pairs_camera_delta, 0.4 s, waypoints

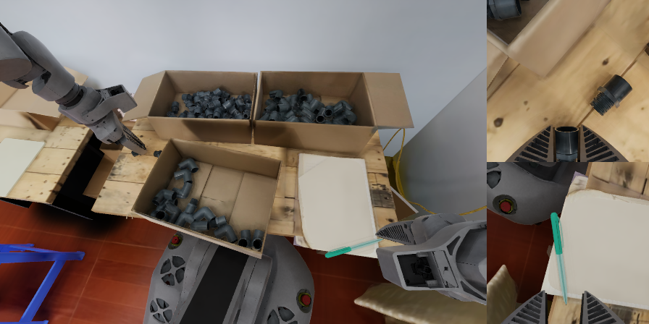R 281 164 411, 9 30 95, -12 -94 31, 34. L -326 -45 676, 20 41 89, 55 71 -45, 23. Base. Camera 571, -8 -49 -87

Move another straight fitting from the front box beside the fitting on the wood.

R: position x=+1 y=-1 z=+0 rotation rx=+0.3 ry=+0.2 rz=+0.1 grip=+1 | L: position x=+3 y=+8 z=+9 grip=-6 | base forward=+0 left=+0 turn_left=+0.0
